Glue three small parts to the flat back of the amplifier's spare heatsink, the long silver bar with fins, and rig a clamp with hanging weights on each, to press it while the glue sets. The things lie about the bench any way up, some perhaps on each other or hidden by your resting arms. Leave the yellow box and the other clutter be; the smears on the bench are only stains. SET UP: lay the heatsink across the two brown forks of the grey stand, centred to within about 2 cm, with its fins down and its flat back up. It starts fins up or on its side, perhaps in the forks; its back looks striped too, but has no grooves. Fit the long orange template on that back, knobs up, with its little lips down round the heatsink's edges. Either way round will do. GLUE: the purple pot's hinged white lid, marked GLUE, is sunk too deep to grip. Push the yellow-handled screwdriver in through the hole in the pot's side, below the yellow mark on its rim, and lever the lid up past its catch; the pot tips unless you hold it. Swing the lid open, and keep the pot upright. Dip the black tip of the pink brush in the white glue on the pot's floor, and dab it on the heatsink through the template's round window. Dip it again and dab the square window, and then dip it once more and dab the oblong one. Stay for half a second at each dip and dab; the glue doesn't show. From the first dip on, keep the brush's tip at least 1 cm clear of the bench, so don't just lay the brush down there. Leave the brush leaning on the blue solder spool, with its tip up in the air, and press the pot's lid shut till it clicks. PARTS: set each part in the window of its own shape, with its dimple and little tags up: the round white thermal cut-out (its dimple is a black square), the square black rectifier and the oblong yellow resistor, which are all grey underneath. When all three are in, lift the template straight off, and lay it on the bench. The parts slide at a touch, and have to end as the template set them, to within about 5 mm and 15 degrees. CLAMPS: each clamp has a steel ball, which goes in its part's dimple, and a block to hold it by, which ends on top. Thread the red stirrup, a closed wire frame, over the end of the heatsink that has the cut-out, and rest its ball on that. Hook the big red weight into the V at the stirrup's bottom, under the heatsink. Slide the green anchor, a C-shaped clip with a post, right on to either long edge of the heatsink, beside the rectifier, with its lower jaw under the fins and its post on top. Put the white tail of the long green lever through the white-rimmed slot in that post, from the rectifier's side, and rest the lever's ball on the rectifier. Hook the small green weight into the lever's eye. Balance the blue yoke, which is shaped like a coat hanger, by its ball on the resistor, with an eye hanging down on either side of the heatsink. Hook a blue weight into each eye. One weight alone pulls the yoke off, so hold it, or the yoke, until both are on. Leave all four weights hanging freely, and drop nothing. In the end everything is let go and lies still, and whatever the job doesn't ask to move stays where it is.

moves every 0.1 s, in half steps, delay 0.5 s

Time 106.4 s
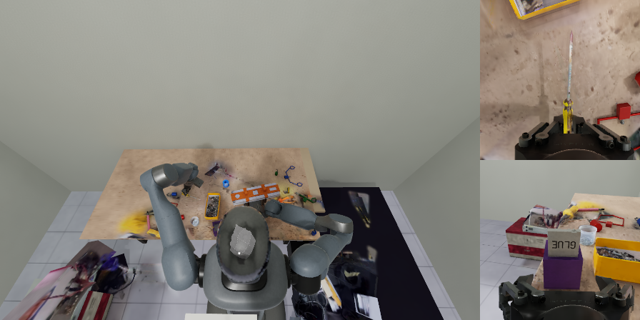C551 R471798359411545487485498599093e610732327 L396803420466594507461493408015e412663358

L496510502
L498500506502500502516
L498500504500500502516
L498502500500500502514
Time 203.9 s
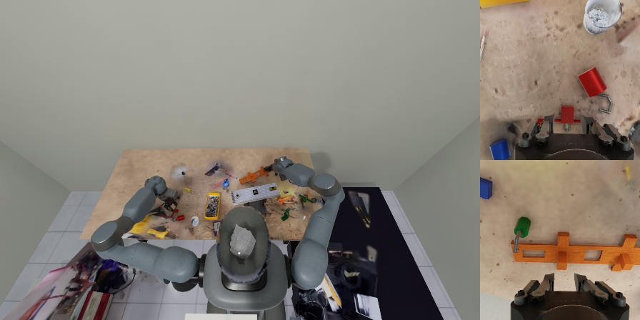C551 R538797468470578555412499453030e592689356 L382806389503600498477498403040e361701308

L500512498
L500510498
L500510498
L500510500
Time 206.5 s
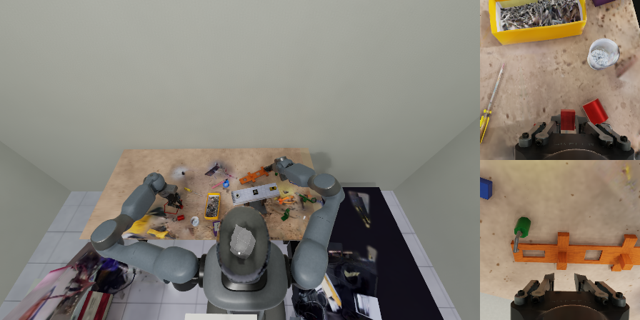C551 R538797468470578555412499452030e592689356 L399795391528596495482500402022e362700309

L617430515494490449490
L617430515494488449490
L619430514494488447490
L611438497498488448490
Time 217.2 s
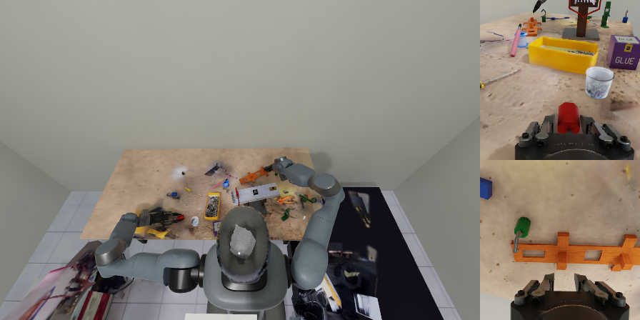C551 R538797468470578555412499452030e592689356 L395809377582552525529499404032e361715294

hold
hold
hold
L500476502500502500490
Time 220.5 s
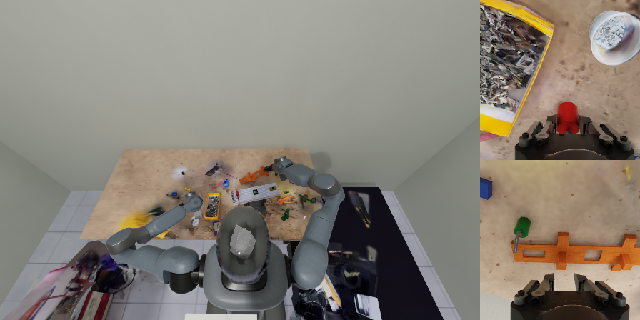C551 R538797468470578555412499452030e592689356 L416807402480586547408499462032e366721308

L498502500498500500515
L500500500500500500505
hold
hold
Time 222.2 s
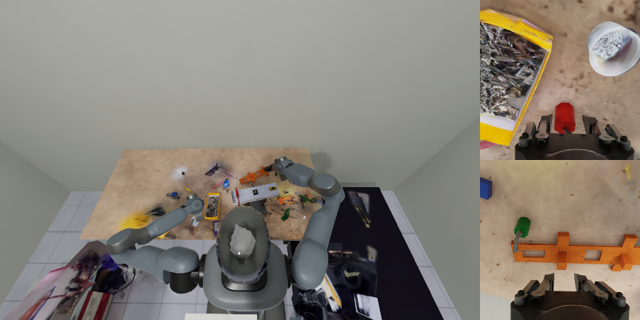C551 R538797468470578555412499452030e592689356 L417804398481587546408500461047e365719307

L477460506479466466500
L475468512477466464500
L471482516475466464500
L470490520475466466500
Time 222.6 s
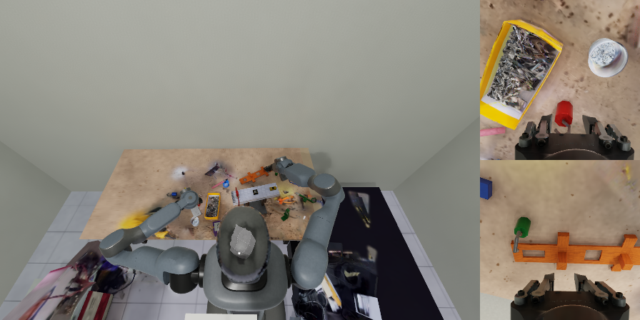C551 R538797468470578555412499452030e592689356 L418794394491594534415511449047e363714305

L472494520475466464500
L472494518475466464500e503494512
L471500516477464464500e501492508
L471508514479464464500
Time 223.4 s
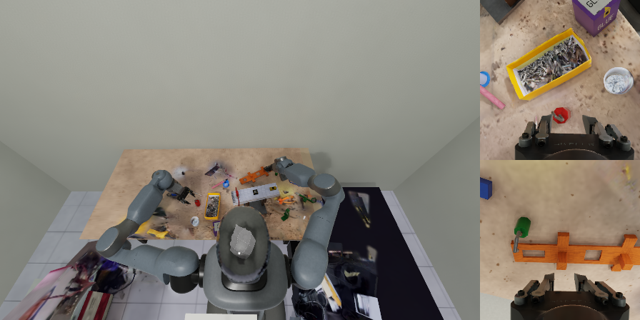C551 R538797468470578555412499452030e592689356 L413787397535594504457520412047e363712307

L478538496489460465500
L478542496489458465500
L482542495489460465500
L481544492489462465500
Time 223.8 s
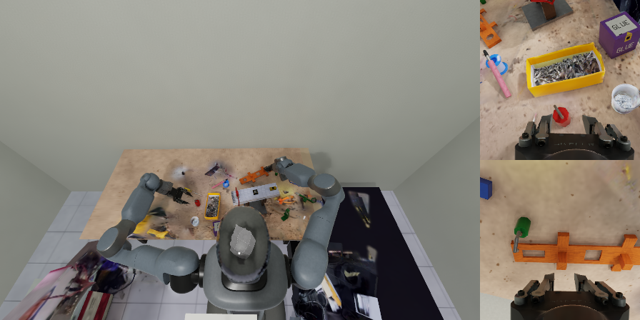C551 R538797468470578555412499452030e592689356 L411790398559580505487516402047e363713305

L482534495490468473500
L486532495492474479500
L494514500497486490500
L496510498
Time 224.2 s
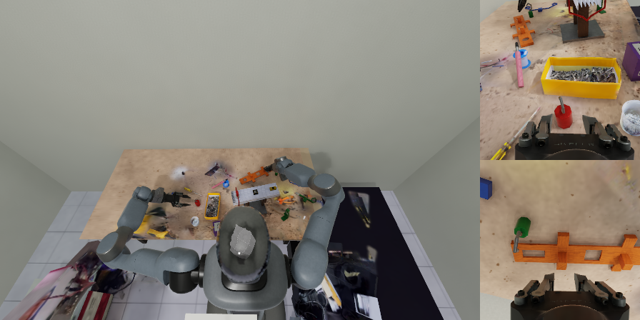C551 R538797468470578555412499452030e592689356 L409796397576563519518508402047e363716301

hold
hold
hold
L517510509
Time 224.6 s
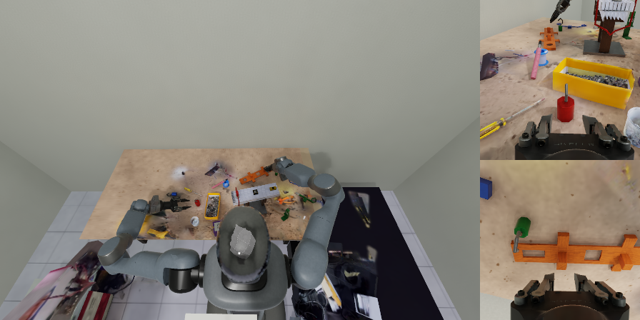C551 R538797468470578555412499452030e592689356 L407802397580552530536499407047e363719298

L533520517500502500500
L533516513
L523514510
L519514512
L527514508
L520510506
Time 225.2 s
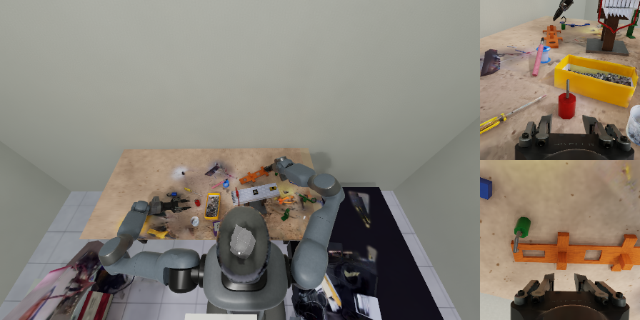C551 R538797468470578555412499452030e592689356 L410804398580552530536499407047e363720298

L514510503
L512508505
L512508503
L510508503
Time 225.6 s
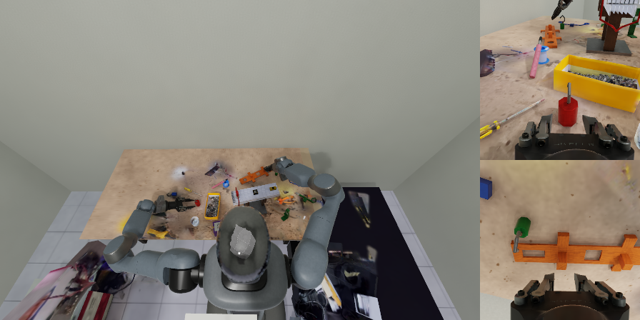C551 R538797468470578555412499452030e592689356 L415806401580552530536499407047e365723300

L510508503
L510506503
L508506503
L506506500
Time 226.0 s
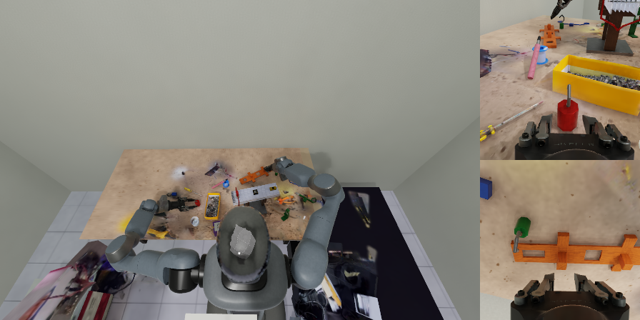C551 R538797468470578555412499452030e592689356 L417808401580552530536499407047e366725301

L504504500498502500460
L502502500498502500460
L500502500500500500463
L500502500500500500469
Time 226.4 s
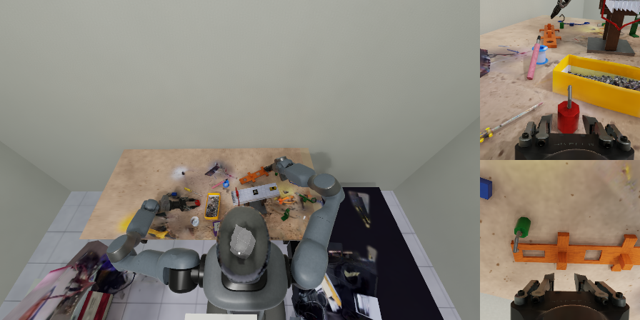C551 R538797468470578555412499452030e592689356 L419808402580552530536499407047e366726302

L500502498500500500469
L500502498500500500469
hold
hold
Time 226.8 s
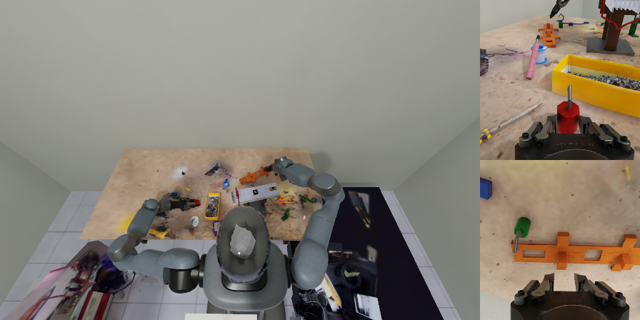C551 R538797468470578555412499452030e592689356 L419809402580552529535499406032e367726302

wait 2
L502478500
L502456500
L509426509494504504490
L519410518488508505490
L537408515490510503490
L546422506492510501490
L563444485498512498490
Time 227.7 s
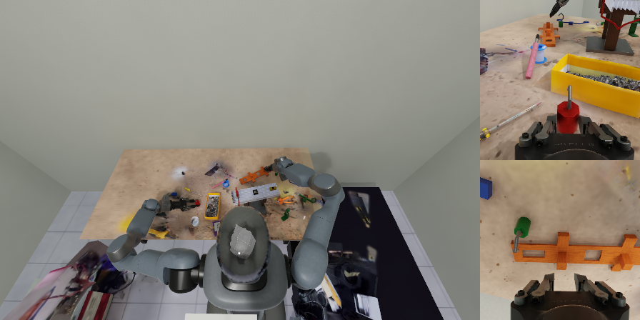C551 R538797468470578555412499452030e592689356 L419807401580553529535497406032e366724302

L574458476503510492490
L590476457507508489490
L603484446509508485490
L607488438509510485490e498514470
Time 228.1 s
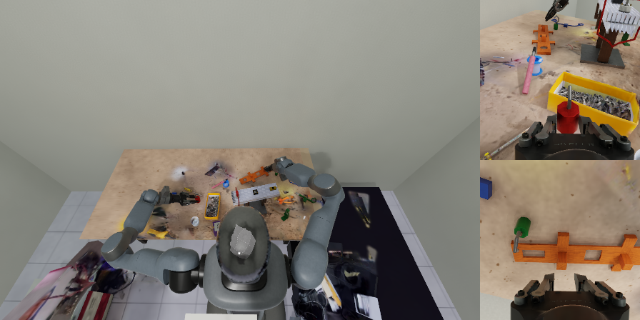C551 R538797468470578555412499452030e592689356 L424793402579558518530489405032e364719302

L605488442509510485490e502520474
L602494458509506489490
L601502470506502494490
L601520492504498502490
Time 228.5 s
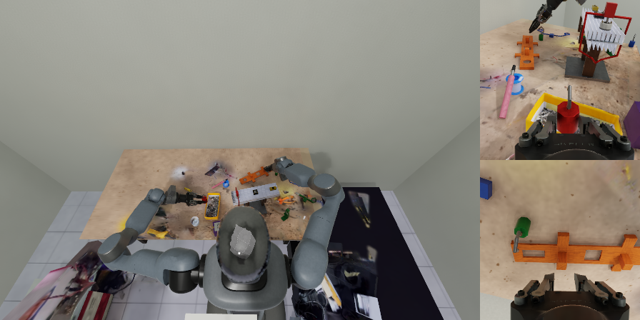C551 R538797468470578555412499452030e592689356 L440789394584552516525491404032e363718299

L602534508504496506490
L595528520506502506490
L582518525506508504490e541566537
L560510529506508502490e539554533
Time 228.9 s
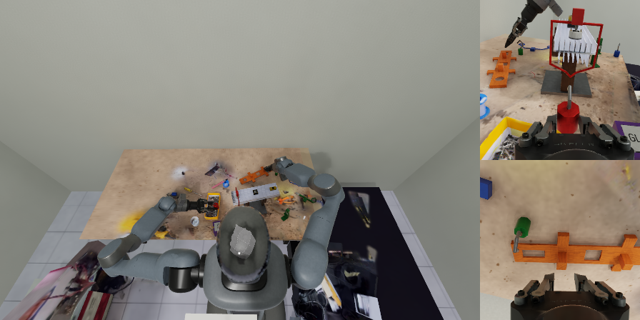C551 R538797468470578555412499452030e592689356 L459790386587547516521494402032e364722297

L544506526504506500490
L521500518
L509492509
L500492506
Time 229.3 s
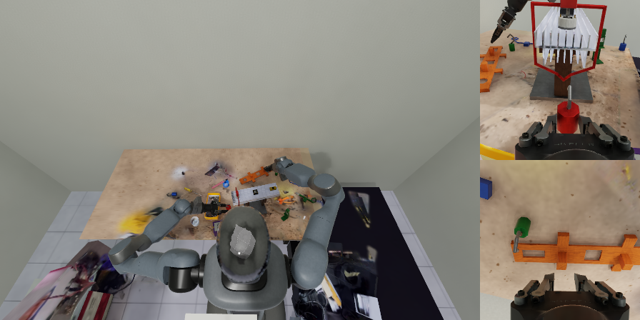C551 R538797468470578555412499452030e592689356 L478799387584552516520497402032e369731301

L500490506
L500490506
L500490506
L502492504
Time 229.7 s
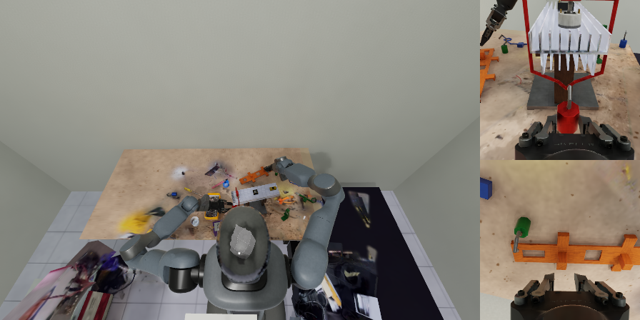C551 R538797468470578555412499452030e592689356 L483800389584552514518498402032e373737305

L502494504
L500496502
hold
hold
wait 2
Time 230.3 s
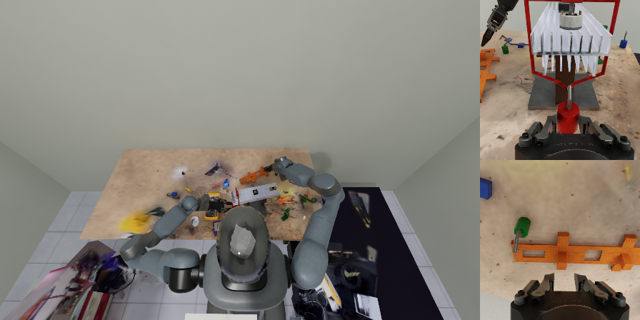C551 R538797468470578555412499452030e592689356 L483800390584552514518499402032e373737305

L506498500
L510498503500500496490
L514498503
L508500503
L506502502
L510502503
L512502503
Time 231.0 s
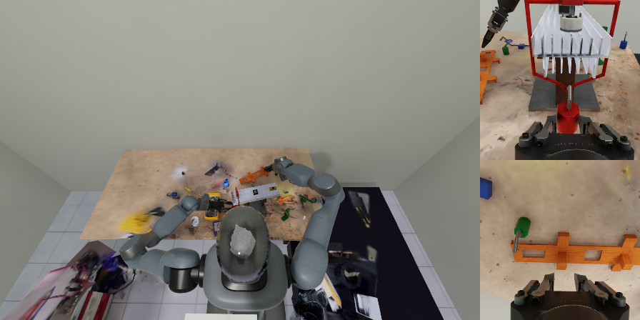C551 R538797468470578555412499452030e592689356 L484799390585551514517499402032e373737305

L510504501
L510504501
L512506501
L512506501
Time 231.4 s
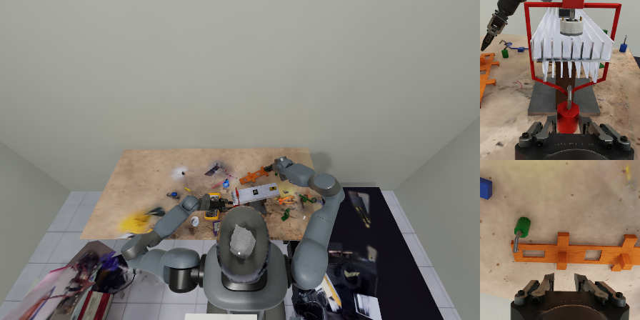C551 R538797468470578555412499452030e592689356 L486799391585550515518499402032e374738306

L508506501
L504510500
L504514502
L504516500
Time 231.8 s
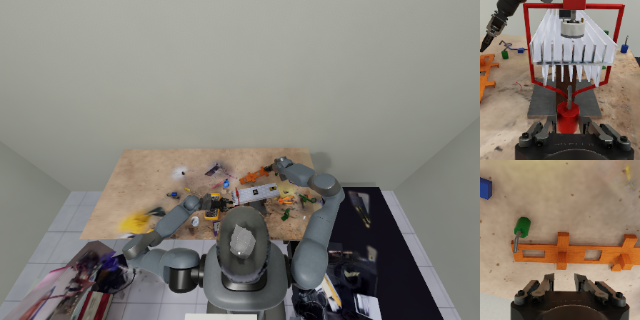C551 R538797468470578555412499452030e592689356 L488798391586550515518499402032e375739307

L502512500
L502512500
L502514498
L502518498
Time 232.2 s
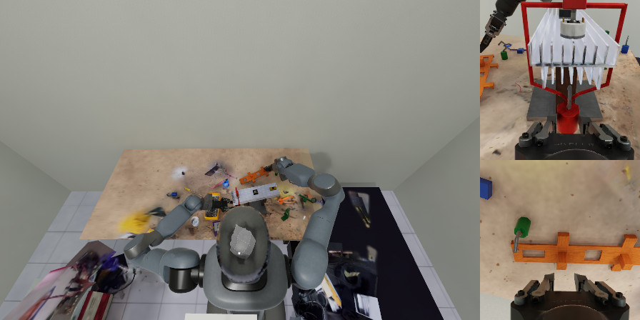C551 R538797468470578555412499452030e592689356 L489800391585550515518499402032e376740307

L500516498
L500510498
L500506498
L500506498500500498515
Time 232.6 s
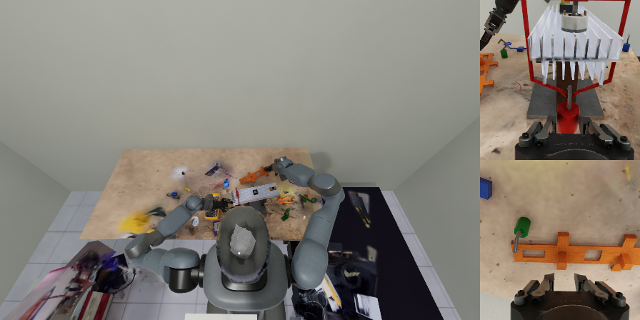C551 R538797468470578555412499452030e592689356 L489801392585550515518499402032e377741308

L500506498500500498515
L500506498500500500513
L498506498
L498504498
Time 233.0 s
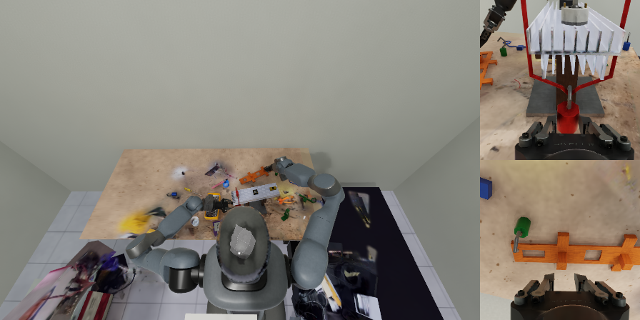C551 R538797468470578555412499452030e592689356 L489802392585550515518499402032e377741308

hold
hold
hold
hold
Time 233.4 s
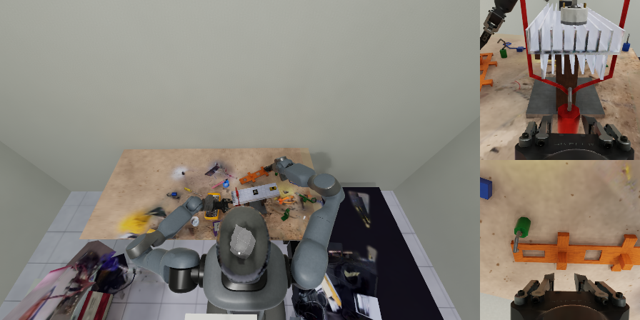C551 R538797468470578555412499452030e593689356 L490802392586549515517499402045e377741307

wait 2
R514496479494496498500 L488494499
R528494456488494495500 L476488496
R545486437487490491500 L464478495
R546486423483486491500 L460470497500498498500
R553482410479484490500 L449460508505494490500
R562480403477484488500 L443454513509492485500
R567478391477482488500 L430448528512484477500
R565478385475482488500 L425440540514480471500
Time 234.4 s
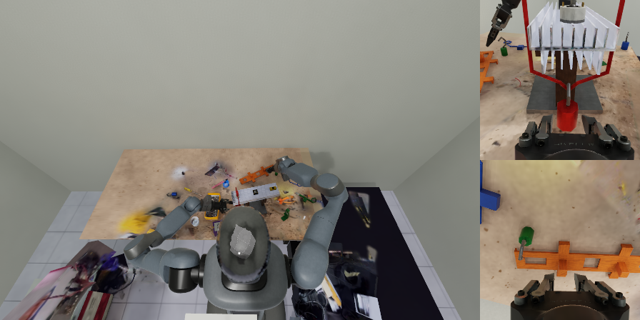C551 R543796460470582548414499449030e596685353 L485801390586549515517499402045e375739305

R560474378475486488500 L416438547517476467500
R552470376479488488500e524430452 L414434549519474465500e499512458
R534464370485494491500e527426438 L412438549519474465500e507522462
R521460365489500489500 L414436549519474465500
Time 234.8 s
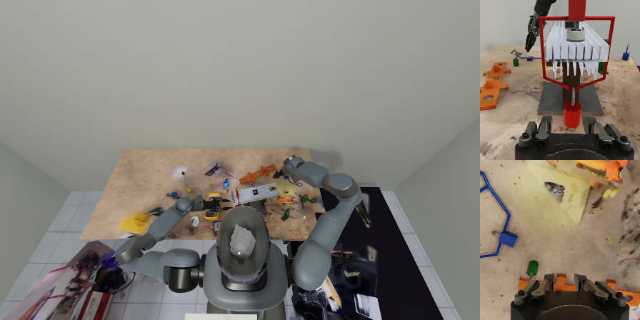C551 R556793440473591531421497439030e604675346 L474791393590538523524502403045e370734299

R501456364493506491500 L414438547517474467500
R485456362496508494500 L418438544517474467500
R478460378500510496500e518444419 L432454529512476475500e523540468
R477464390500508496500e508446430 L445470516505478482500e521536460
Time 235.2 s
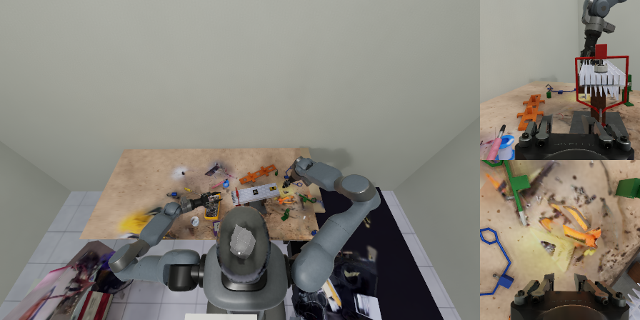C551 R568787416479597515425494434030e611663335 L458777403590510542541507409045e369734292

R483468408500508496500 L457478505501478486500
R486472421500508496500 L466482497501480490500
R492484453e486462473 L464492479492474497500
R493494481e470454500 L452498470486468501500e483460414
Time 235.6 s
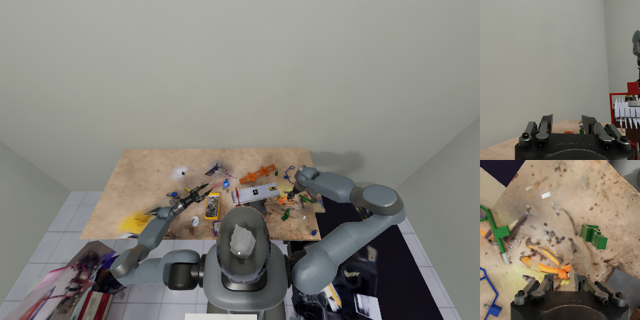C551 R568779390486598514420496441030e618654319 L443765411581486557558506419045e370738287

L451504458482470505500e483452410
L441508459479470506500
Re465462511 L441506463479478510500
Re455450514 L448506468481486511500e484434453
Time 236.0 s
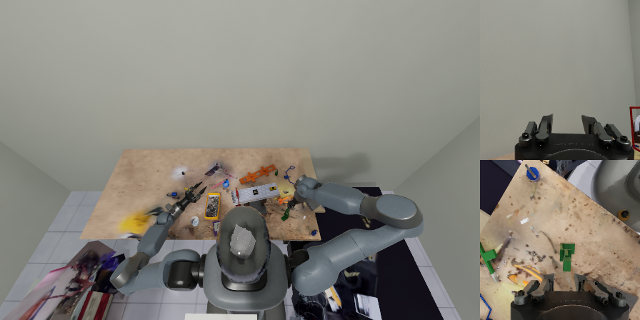C551 R565773376488598515417498445030e619647309 L433762412568482571572500431045e371737277

R506500500 L460504475481492511500e496454456
L464498477483496511500
Re451456516 L470488480483500513500
Re436444519 L470488480481502513500
